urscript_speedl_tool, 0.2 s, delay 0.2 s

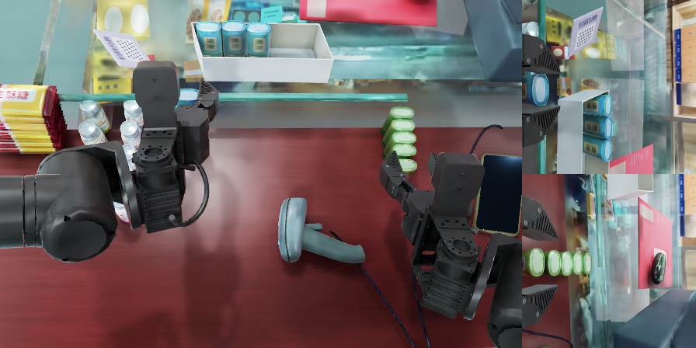R 258 753 322, 4 58 81, 100 0 -5, 55. L -95 692 409, -2 59 80, 100 1 2, 39. Camera 868, 2 93 37, 100 -2 0

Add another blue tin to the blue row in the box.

speedl(in_tool([0.000, 0.000, 0.000, 0.00, 0.00, 0.00]), a=5) # right
rq_move(123) # right
speedl(in_tool([0.102, 0.113, -0.005, -0.03, -0.03, 0.04]), a=5) # left
rq_move(188) # left
